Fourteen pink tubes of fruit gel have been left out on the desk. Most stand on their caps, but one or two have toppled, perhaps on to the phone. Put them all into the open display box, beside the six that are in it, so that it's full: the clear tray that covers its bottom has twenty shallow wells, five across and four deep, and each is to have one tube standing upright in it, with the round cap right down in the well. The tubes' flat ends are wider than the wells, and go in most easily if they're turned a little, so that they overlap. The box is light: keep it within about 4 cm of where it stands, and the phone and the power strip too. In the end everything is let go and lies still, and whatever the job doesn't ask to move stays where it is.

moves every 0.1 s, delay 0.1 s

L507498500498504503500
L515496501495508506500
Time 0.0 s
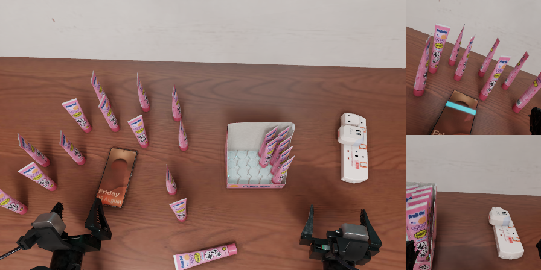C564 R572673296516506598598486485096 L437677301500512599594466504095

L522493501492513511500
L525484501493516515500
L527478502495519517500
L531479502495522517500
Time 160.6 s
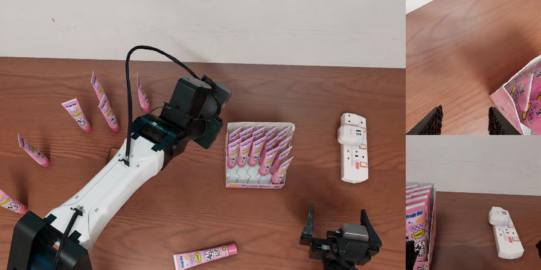C564 R572673296516507598598486485096 L505676351535575556582504443034

L457475526505484496500
L458474528505484496500
L459474530506483495500
L458474532506483495500
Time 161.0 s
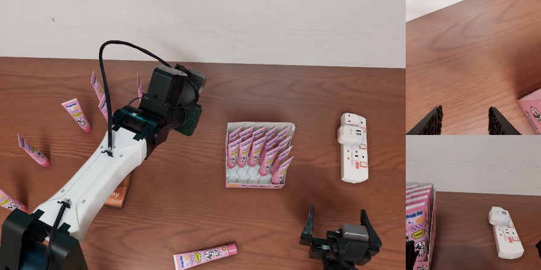C564 R572673296516507598598486485096 L493674359527574562590504456034

L458481531504483496500
L458484531504483496500
L458484531504483497500
L457483530503483497500
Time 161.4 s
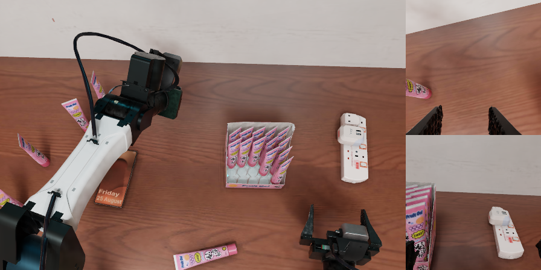C564 R572673296516507598598486485096 L481672368519572567595503470034

L457482530503483497500
L457488528503483497500
L460494526502485497500
L468496520501488498500
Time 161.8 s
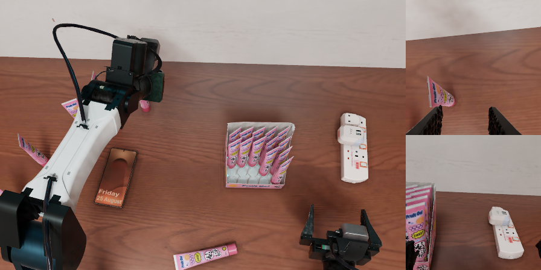C564 R572673296516507598598486485096 L469672377509571570599502485034

L478500514500491498500
L486502510500494499500
L489503508500495499500
L489502509500496499500
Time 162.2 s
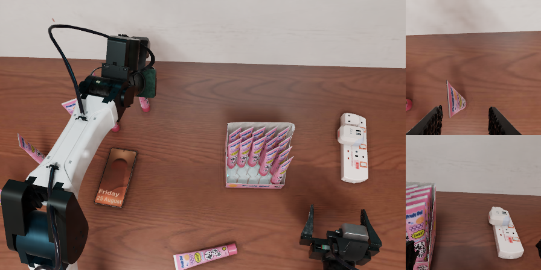C564 R572673296516507598598486485096 L464677381505573569600501491034

L489497508501496499500
L489494508502496499500
L489493508502496499500
L490494508502496499500
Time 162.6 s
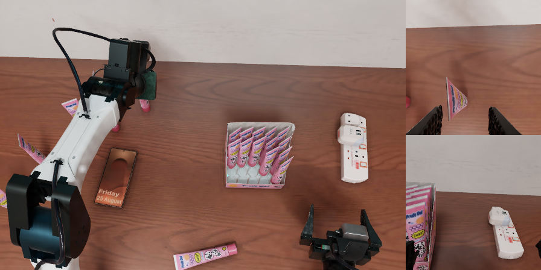C564 R572673296516507598598486485096 L463681381504574567600502492034

L489496509502496499500
L490495509502496499500
L490492509502496499500
L491489509503496499500
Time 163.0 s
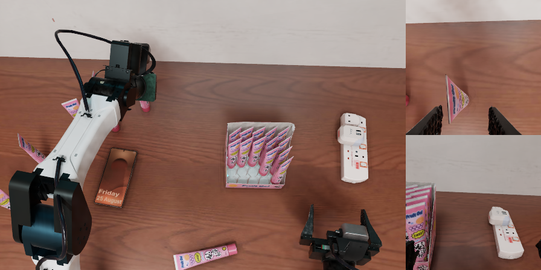C564 R572673296516507598598486485096 L463684381504576565600502492034

L491486508503496499500
L491486507503496498500
L491486507503496498500
L491487506503497499500
